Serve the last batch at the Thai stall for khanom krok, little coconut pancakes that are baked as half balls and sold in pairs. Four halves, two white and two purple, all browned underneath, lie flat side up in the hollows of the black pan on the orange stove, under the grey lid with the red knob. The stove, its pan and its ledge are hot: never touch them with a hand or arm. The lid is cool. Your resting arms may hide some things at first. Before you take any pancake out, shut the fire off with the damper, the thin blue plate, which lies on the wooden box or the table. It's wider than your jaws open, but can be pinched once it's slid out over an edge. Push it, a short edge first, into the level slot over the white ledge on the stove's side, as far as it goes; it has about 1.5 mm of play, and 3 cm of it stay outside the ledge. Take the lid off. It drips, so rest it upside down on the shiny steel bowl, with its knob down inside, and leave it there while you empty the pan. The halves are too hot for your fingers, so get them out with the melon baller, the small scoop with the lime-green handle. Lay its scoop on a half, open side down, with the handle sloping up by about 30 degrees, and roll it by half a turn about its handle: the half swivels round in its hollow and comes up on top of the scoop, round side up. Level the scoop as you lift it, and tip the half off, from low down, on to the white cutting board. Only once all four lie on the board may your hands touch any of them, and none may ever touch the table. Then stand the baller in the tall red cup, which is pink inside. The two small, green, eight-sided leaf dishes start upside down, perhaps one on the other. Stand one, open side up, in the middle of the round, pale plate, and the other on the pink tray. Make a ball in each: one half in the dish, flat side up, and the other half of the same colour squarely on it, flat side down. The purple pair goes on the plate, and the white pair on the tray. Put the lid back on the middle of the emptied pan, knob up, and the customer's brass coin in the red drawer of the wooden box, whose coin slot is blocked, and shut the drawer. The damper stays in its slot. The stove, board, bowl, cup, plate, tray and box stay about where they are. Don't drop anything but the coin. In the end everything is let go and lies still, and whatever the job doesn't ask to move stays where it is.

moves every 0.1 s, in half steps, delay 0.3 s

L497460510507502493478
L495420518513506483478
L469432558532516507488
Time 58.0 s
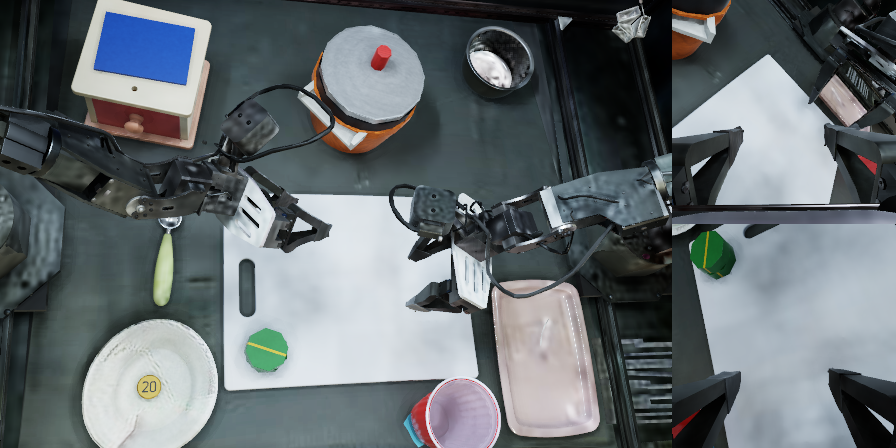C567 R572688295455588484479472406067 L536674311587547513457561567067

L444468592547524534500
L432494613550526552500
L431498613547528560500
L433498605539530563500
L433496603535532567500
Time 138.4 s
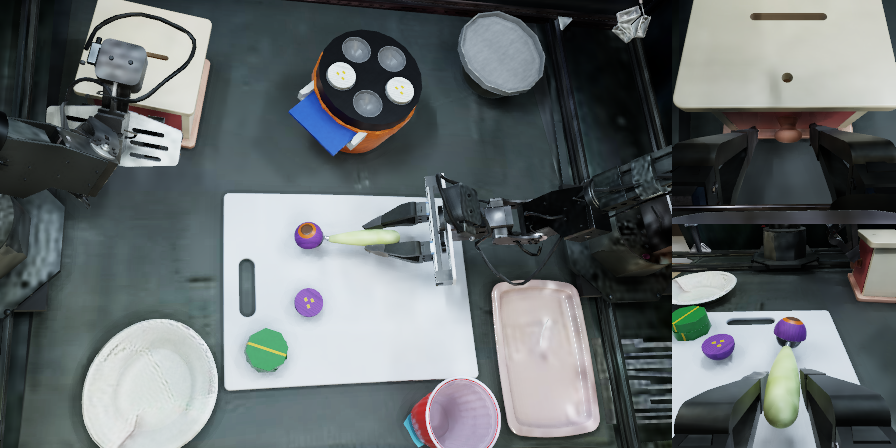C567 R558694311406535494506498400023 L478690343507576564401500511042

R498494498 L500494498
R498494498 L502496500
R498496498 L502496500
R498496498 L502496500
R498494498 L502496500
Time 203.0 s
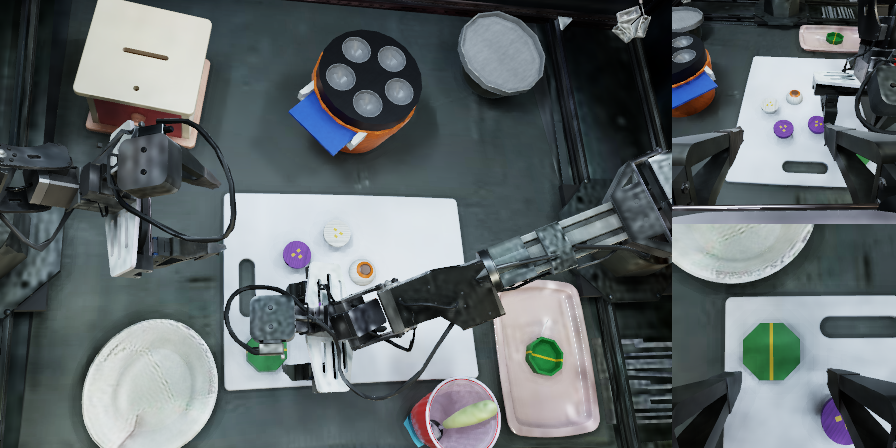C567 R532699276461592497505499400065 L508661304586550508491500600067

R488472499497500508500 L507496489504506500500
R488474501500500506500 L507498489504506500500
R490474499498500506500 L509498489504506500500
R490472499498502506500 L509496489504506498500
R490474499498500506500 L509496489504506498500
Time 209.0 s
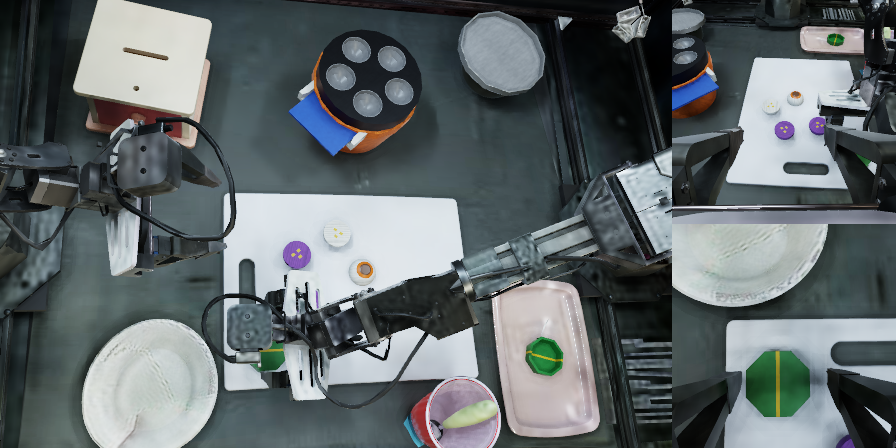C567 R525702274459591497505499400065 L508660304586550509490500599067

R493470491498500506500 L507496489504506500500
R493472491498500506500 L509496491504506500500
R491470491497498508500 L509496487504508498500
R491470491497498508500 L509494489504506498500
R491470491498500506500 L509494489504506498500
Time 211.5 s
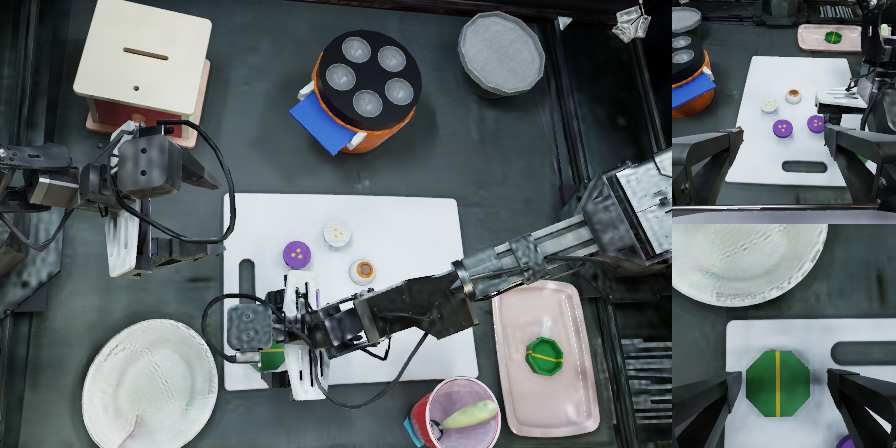C567 R525702274459591497505499400065 L508660304586550508491500600067

R493470491498500506500 L509496489504506500500
R493472491498500506500 L509496489504506500500
R491470491497498508500 L509496489504506500500
R491470491497498508500 L509494489504506498500
R491470491498500506500 L509494489504506498500
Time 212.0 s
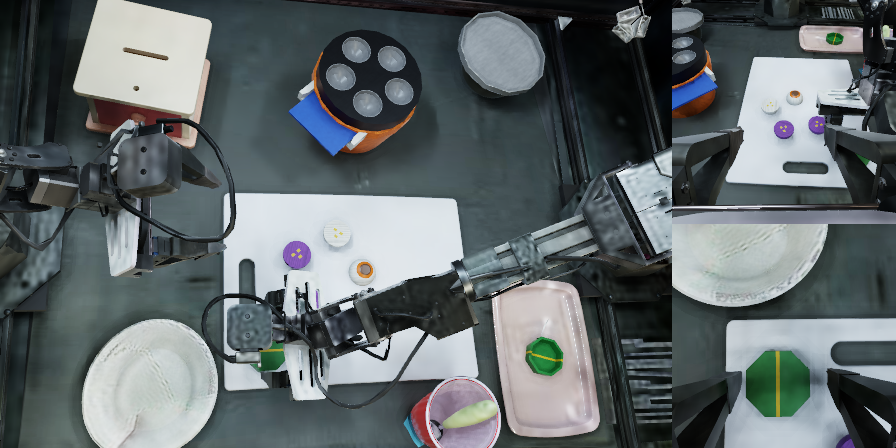C567 R525702274459591497505499400065 L508661304586550508490500600067

R493470491498500506500 L509496489506508500500
R493472491498500506500 L507496487504508500500
R491470491497498508500 L509496489504506500500
R491470491497498508500 L509494489504506498500
R491470491498500506500 L509494489504506498500
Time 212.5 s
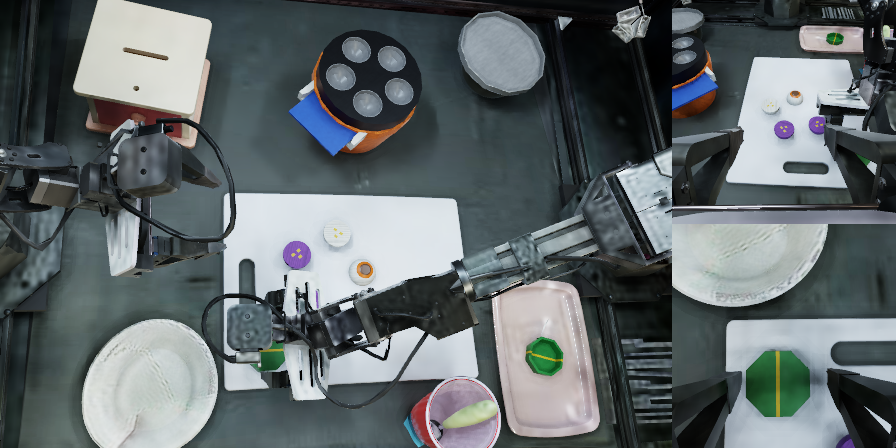C567 R525702274459591497505499400065 L508661304586550508491500600067

R493470491498500506500 L509496489504506500500
R493472491498500506500 L507496489504506500500
R491470491497498508500 L509496489504506500500
R491470491497498508500 L509494487504508498500
R491470491498500506500 L509494487506508499500
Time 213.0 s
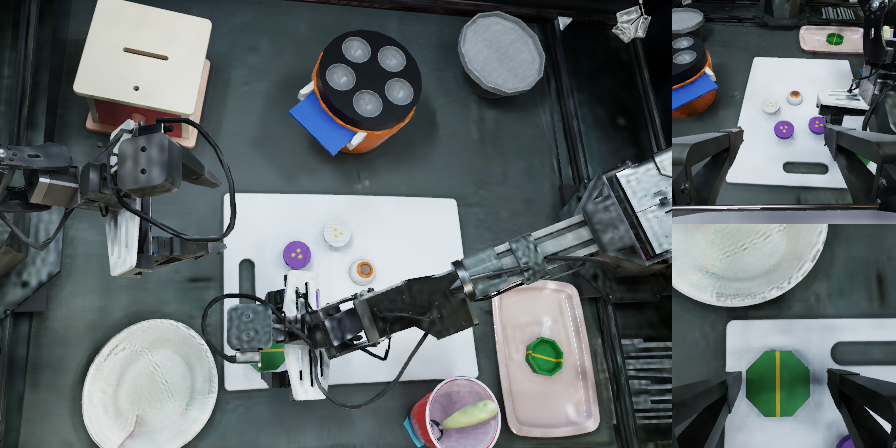C567 R525702274459591497505499400065 L508661304586550509490500599067

R493470491498500506500 L509496489504508498500
R493472491498500506500 L507496489504506500500
R491470491497498508500 L507498489504506500500
R491470491497498508500 L507496489506506500500
R491470491498500506500 L509496489504506500500
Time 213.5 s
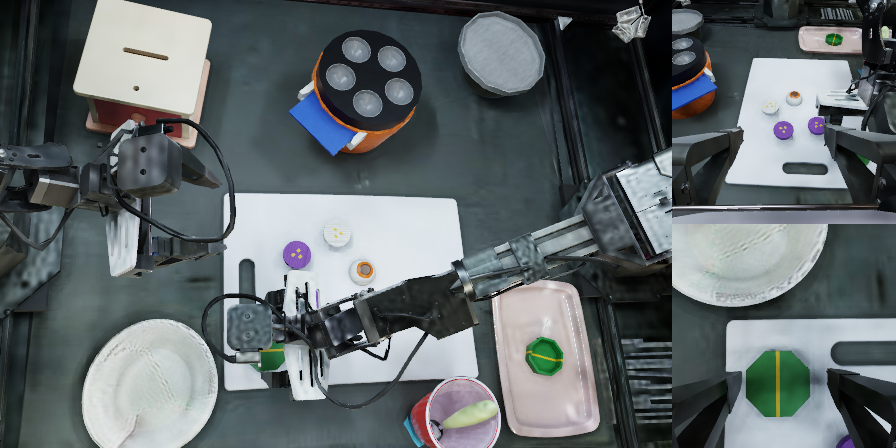C567 R525702274459591497505499400065 L508660304587549508491500600067

R493470491498500506500 L509496487504506500500
R493472491498500506500 L509494487504508498500
R491476485497498508500 L509494487504508498500
R490482481495498508500 L509494487504508498500
R492490481495498508500 L507496489504506500500
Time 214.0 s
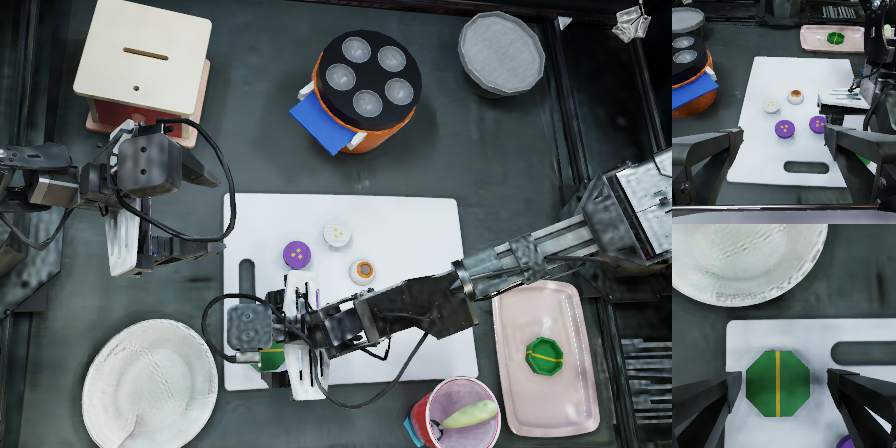C567 R525702274459591497505499400065 L508661304586550509490500599067

R493498485497498508500 L507498489506506500500
R495492490498498506500 L509496491506506500500
R497486492 L509496489504508500500
R495480492498500504475 L509496489504508500500
R495480492498500504475 L509494489504506498500
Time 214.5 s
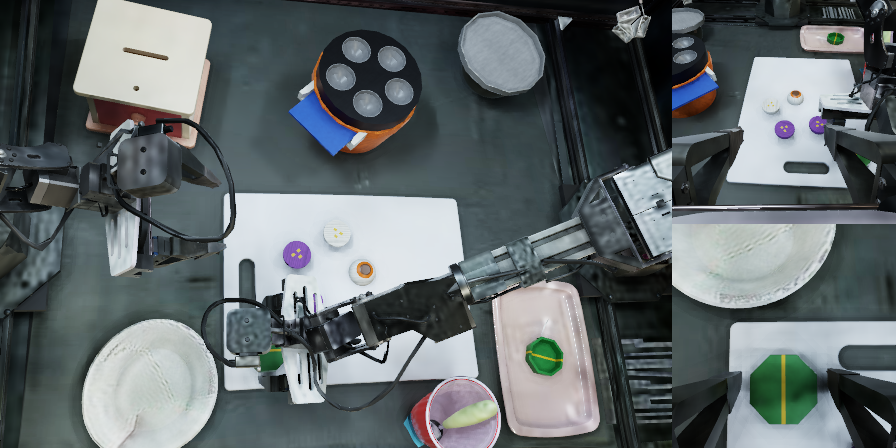C567 R524705273458590496506499400065 L508660304586550509490500599067

R495478492498500504485 L509494491504506498500
R495476492498500506489 L509494489504506498500
R495476492498500506489 L509496489504506498500
R495476492498500506488 L509496489504506500500
R495476492 L507498489504506500500
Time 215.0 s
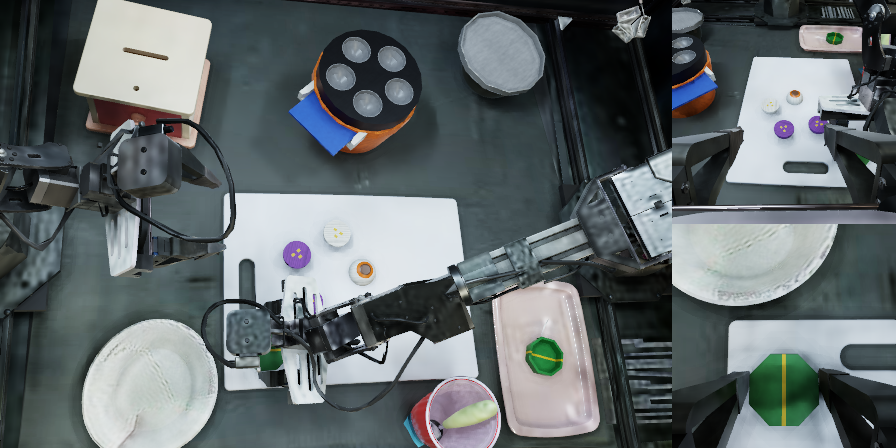C567 R524705273458591496506499400053 L508660304586550508491500600067

R495476492 L507496489504506500500
R495476492 L507496489506506500500
R495476492 L509496487504508500500
R495476492 L509494487504508498500
R495476492 L509494489504506498500
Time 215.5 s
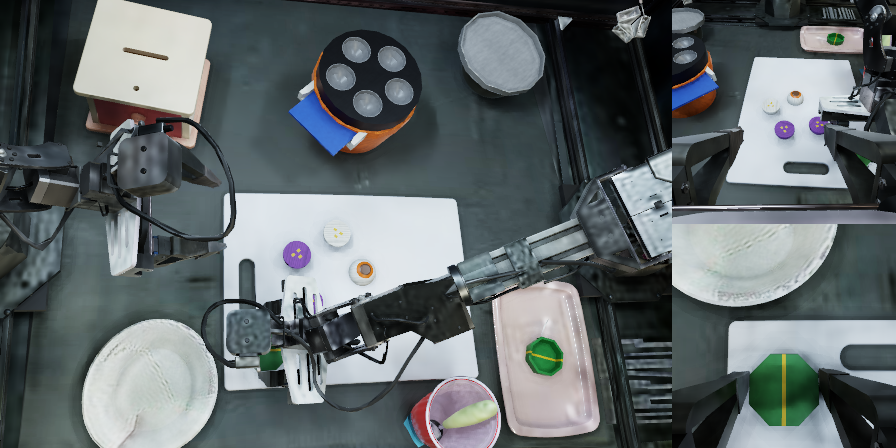C567 R524705273458590496506499400053 L508661305586550509490500599067

R497478492 L509494489504506498500
R495478492 L509496491504506500500
R495480494 L507496489504506500500
R494480498 L509496489504506500500
R494480498 L509496489504506498500
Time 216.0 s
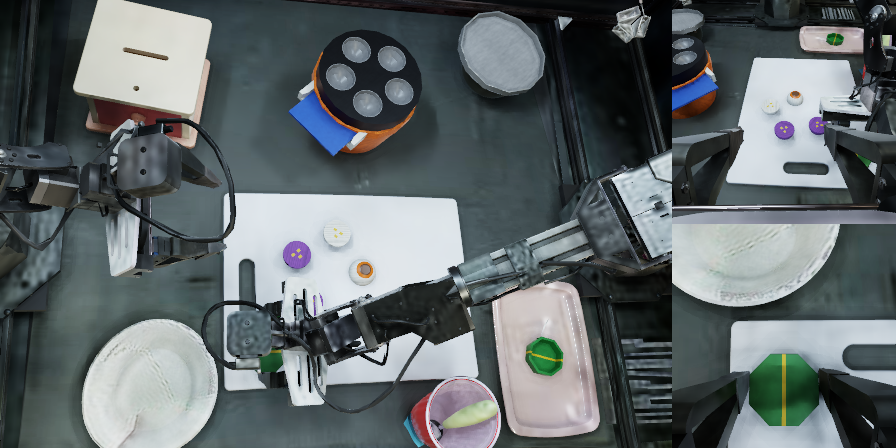C567 R524705272457590496506498400053 L508660304586550508490500600067

R494480498 L509494489504508498500
R494480498 L509496489506508500500
R494480498 L507498489504506500500
R494480498 L509496491504506500500
R496482498 L509496489504506500500
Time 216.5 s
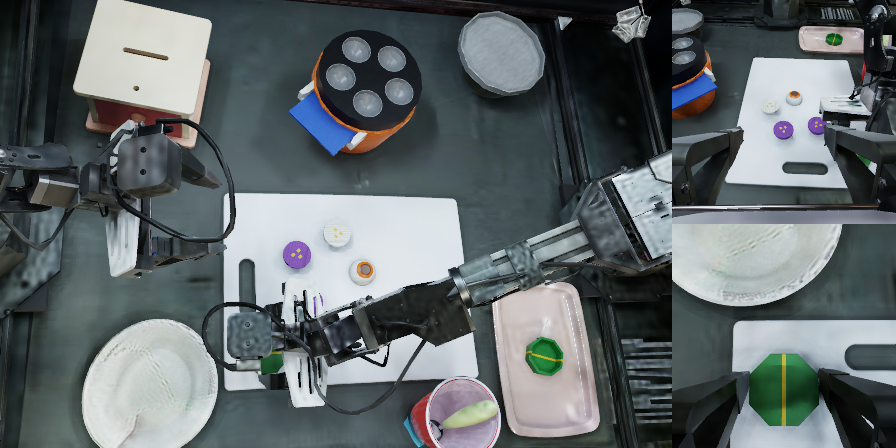C567 R524705272457590496506498400053 L508660304586550508491500600067

R496482498 L509494489504506498500
R496488500 L509494489504506498500
R498494502 L509496491504506500500
R498494500 L507496489504506500500
R498494500 L509496489504506500500
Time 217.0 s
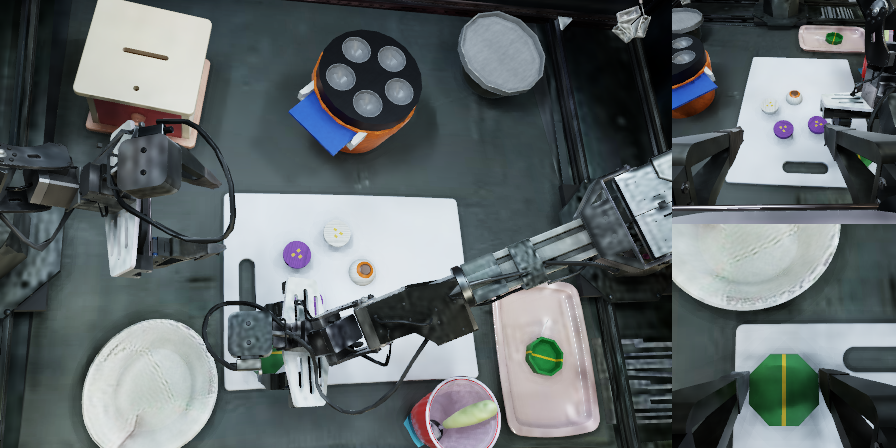C567 R524704272456590495506498400053 L508660304587549508490500600067

R498494500 L509494489504506498500
R498494500 L509494489504506498500
R498494500 L509494489506506499500
R498494500 L509496489506508500500
R498494500 L507498489504508500500
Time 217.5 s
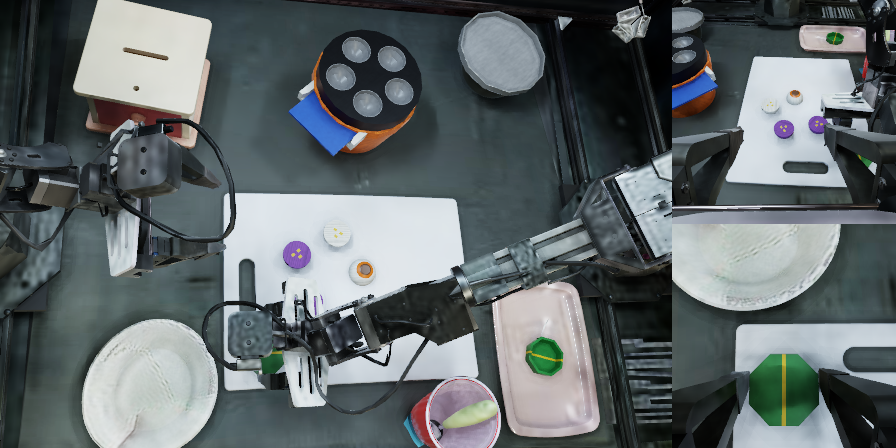C567 R524704272456590495506498400053 L508660304586550509490500599067

R500494500 L509496489504506500500
L509496491504506500500
L509494491504506498500
L509494491504506498500
L509494491504506498500
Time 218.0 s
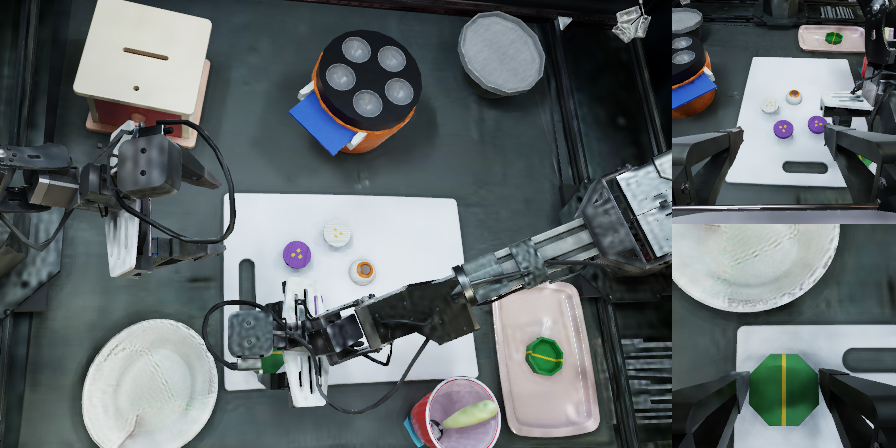C567 R524702272456590495506498400053 L508661304586550508491500600067

L509496489504506500500
L509496491504506500500
R500502500500500500514 L509496491504506500500
R500502500500500500509 L509494491504506498500
R500502500500500500505 L509494491504506498500
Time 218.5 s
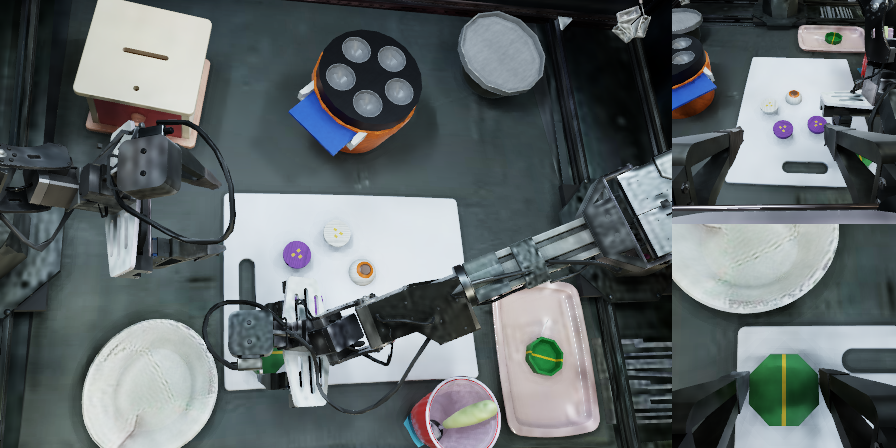C567 R524702272456590495506498400053 L508661304586550508491500600067

L509494491504506498500
L509496489504506500500
L509496491504506500500
R502508500 L509494489504506498500
R506516500 L509494491504506498500
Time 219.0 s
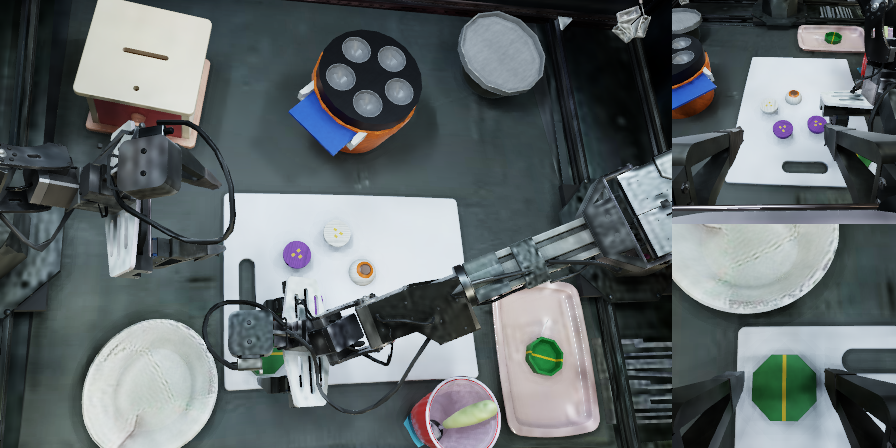C567 R524702272456589495506498400061 L508661304586550508491500600067

R508522501 L509494491504506498500
R508524503 L509496491504506500500
R506518502 L509496491504506500500
R506514502 L509494491504506498500
R506514502500500496479 L509494491504506498500
